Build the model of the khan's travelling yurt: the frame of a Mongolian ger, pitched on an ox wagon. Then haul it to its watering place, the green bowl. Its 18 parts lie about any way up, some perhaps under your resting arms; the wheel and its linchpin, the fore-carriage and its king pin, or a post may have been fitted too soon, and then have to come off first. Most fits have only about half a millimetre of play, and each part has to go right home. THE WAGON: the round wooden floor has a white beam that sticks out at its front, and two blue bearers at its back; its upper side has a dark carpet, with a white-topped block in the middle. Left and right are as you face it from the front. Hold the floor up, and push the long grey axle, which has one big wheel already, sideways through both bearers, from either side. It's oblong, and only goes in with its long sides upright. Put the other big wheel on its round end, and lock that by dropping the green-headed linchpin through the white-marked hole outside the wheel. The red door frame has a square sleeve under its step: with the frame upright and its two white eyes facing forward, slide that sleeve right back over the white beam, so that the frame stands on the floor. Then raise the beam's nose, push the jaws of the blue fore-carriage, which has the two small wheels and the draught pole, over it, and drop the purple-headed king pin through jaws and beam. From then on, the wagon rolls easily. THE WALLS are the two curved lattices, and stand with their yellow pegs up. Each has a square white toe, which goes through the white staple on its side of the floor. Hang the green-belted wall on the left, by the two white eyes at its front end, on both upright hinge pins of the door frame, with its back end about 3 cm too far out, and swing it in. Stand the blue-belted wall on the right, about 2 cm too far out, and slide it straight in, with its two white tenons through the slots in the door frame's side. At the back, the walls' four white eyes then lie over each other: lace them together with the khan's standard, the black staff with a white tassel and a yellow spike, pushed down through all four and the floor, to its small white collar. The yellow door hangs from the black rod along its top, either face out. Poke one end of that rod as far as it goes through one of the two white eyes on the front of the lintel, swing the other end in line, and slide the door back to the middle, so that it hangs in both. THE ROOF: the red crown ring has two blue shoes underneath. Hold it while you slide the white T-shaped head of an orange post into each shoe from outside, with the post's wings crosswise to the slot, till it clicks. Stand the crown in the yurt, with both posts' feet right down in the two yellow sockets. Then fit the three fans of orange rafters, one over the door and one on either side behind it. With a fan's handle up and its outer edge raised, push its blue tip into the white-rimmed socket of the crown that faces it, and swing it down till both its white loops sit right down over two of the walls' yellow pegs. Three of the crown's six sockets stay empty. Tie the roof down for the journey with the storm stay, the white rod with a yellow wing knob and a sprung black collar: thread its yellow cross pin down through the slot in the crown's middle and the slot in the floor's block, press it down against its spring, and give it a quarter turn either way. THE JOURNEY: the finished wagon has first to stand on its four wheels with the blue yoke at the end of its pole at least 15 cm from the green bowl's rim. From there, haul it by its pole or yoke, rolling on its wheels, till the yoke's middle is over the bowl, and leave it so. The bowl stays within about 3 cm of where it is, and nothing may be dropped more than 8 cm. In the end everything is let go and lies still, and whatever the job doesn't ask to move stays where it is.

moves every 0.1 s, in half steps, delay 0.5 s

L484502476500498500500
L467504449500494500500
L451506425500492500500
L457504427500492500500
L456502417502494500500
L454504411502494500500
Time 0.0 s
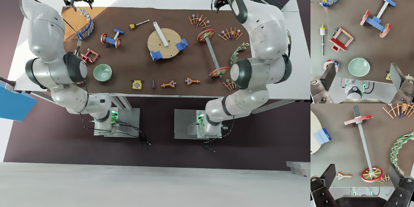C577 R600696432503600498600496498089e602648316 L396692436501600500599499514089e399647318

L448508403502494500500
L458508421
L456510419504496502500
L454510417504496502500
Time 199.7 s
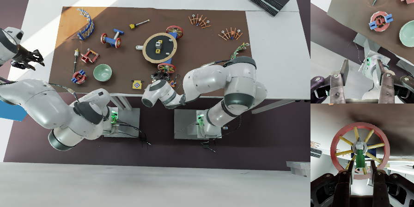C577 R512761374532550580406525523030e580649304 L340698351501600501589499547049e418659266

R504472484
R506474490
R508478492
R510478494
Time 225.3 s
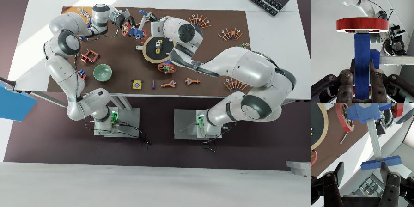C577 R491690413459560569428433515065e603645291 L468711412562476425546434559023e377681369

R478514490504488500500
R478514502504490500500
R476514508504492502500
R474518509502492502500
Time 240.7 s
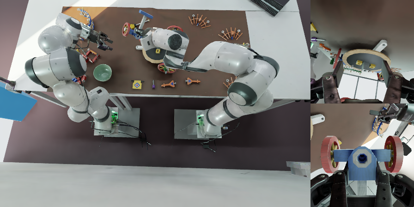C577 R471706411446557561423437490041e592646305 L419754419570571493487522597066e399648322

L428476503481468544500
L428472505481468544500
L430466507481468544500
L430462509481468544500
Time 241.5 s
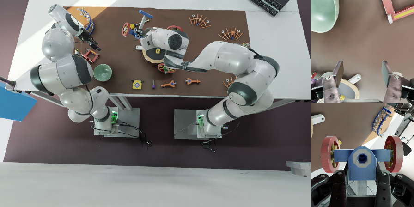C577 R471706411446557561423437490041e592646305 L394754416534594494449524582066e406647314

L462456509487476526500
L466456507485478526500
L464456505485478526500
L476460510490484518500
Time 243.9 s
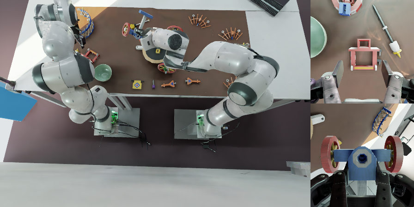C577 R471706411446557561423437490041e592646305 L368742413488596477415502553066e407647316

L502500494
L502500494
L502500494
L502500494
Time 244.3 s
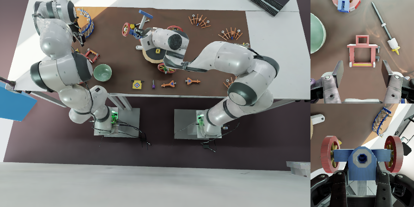C577 R471706411446557561423437490041e592647305 L367741415489597477415503553066e405647318

L502500494
L502500494
L500500494
R486516508490508508490 L500500494
R472532513480518514490 L500500494
R458548521470526521490 L500500496
R445558529464532523490
R441562537461534525490
R439562543461534525490
R437560543463534525490
R437560539461536525490
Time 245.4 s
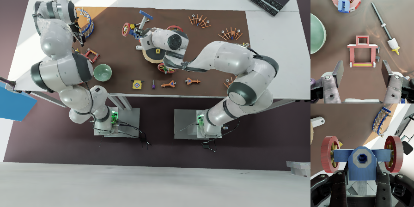C577 R469708411446559560426433498041e590647307 L368741414488597477415502553066e406647317

R437560537461536525490
R437558535461536525490
R437558533459536525490
R437560533459536527490
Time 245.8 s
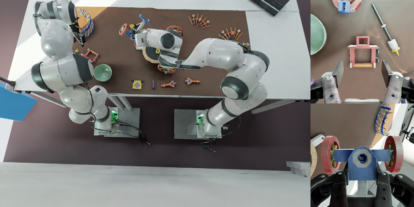C577 R463717415447563557436426522041e585650314 L368741414487596477415502553066e406647317

R437560533459536527490
R437562533459536527490
R437562535459536525490
R437562533459536525490
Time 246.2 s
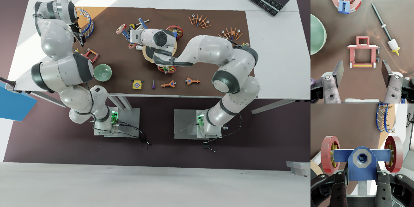C577 R455726419448567554452425546041e577654323 L367741414488597477415502553066e406647317

R435560533459536525490
R435560531457536527490
R433562529457536527490
R433562529457536527490
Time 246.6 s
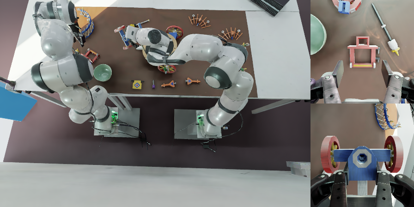C577 R448733423447569550468430563041e571659329 L368741414488597477415502553066e406647317

R433564529457536527490
R433564529457536527490
R433562529457536527490
R433562527457536527490
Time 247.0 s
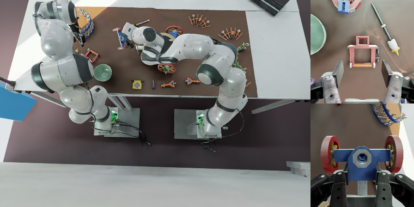C577 R441741427446571546487440579041e565666335 L367741414487597477415502553066e406647317

R431562527457536527490
R431562527455536527490
R446546519466526521490
R448542517470524519490
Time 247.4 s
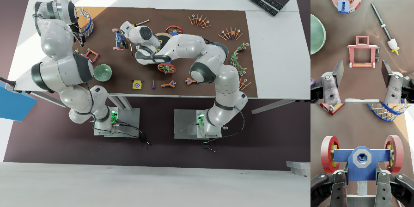C577 R434749431444572541507454589041e559674341 L367741414487597477415501553066e406647317

R452538515470524519490
R456538513470524517490
R462530507476518514490
R464528505478516512490
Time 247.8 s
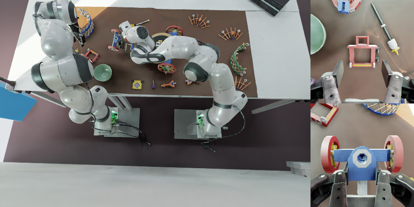C577 R427758435441572538527473593041e554684345 L367741414487597477415501553066e406647317

R468524503480514512490
R470524503480514512490
R470524503480514512490
R472524501480512512490
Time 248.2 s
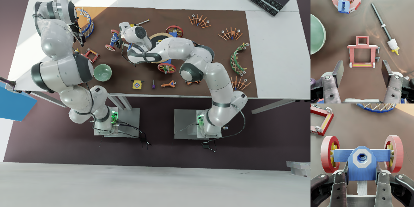C577 R423762437440571536535483592041e551690348 L367741414488597477415502553066e406647317

R472524501480512510490
R472524499480512510490
R476518500484510508490
R480514498486508506490
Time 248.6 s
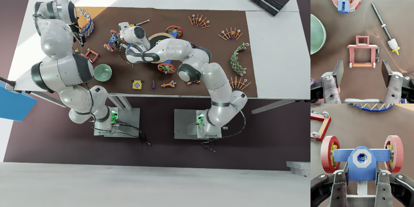C577 R421764439439571535541490591041e549695349 L367741414488597477415502553066e406647317

R482512494488506506490
R486510494490506504490
R486508492490504504490
R486508492490504504490
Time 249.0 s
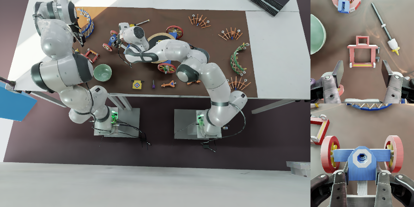C577 R419766440438570534544495590041e548698350 L367741414488597477415502553066e406647317

R488508494492504504490
R492506496494502502490
R496504498
hold
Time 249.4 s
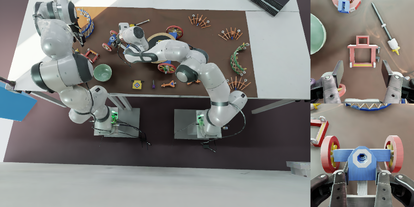C577 R418767440438570534545497589041e548699350 L368741414488597477415502553066e406647317

hold
hold
hold
hold
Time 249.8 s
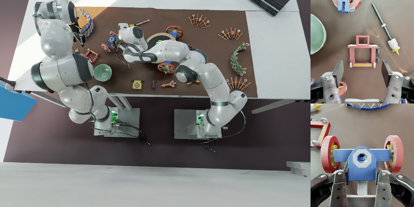C577 R417768439437571533546500589041e547700350 L368741414488597477415502553066e406647317

hold
R502510500
R502518500
R502524500
R502526500
R500524502502500500490
R500520504
R498518504
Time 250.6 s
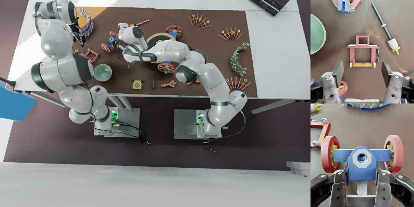C577 R417769439437571532546501589041e547701350 L368741414488597477415502553066e406647317

R498514506
R496508506
R496504506
R498504506
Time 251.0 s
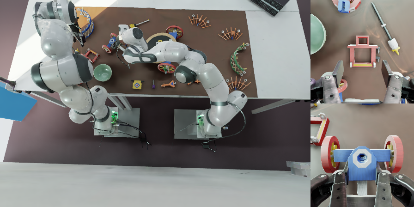C577 R417772438438572531546501589041e546702350 L368741414488597477415502553066e406647317

R498504506
R498504506
R498504504
R498504504
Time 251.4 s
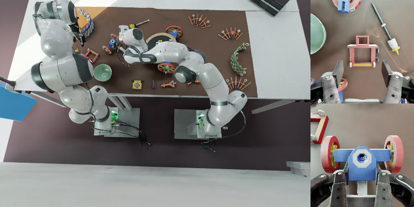C577 R417773438438572531547502588041e546703350 L368741415488597477415502553066e406647317

hold
hold
hold
hold
hold
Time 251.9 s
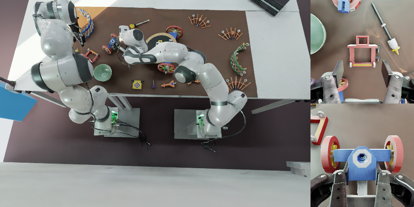C577 R417773439437571532547501588041e546704351 L368741415488597477415502553066e406647317

hold
hold
hold
hold
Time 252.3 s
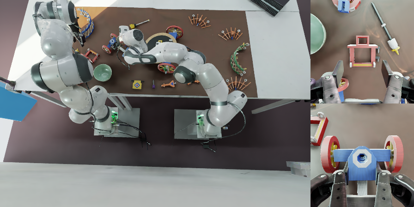C577 R416774439437570533547501588041e546704351 L368741415488597477415502553066e406647317

R504500502500502498514
hold
R502500500498502498526
R502498498498502498519
R500498494498502500512
R498496494
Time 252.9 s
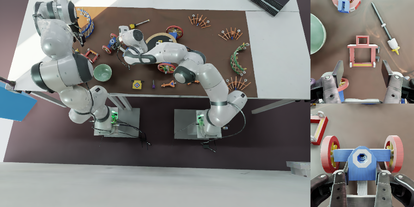C577 R417774439437571533546500589041e546704350 L368741415488597477415502553066e406647317

R508484490
R518470486
R528452483
R540440477
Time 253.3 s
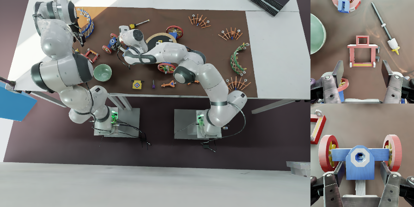C577 R417774439438571533547499589067e546704350 L368741415488597477415502553066e406647317

R553430471
R563424467
R555444469
R545466471
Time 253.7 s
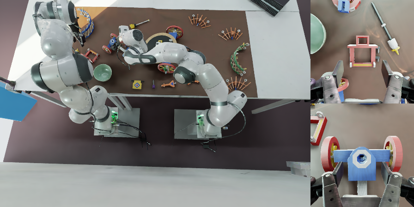C577 R417771439437570534547500588067e547701350 L368741415488597477415502553066e406647317

R533488471
R523502474
R518504478
R516502482
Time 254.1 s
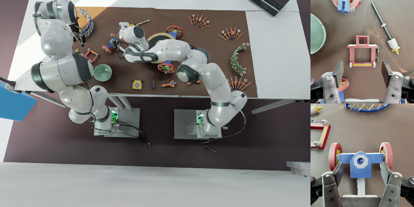C577 R421760438438570535548499588067e549694348 L368741415488597477415502553066e406647317

R516500484
R514504484
R510508486
R506512490
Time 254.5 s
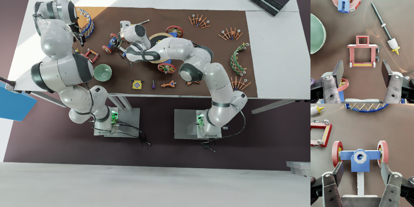C577 R423760437438571534548499588067e552689347 L368741415488597477415502553066e406647317

R502510496
R498508500
R496502504
R496500506
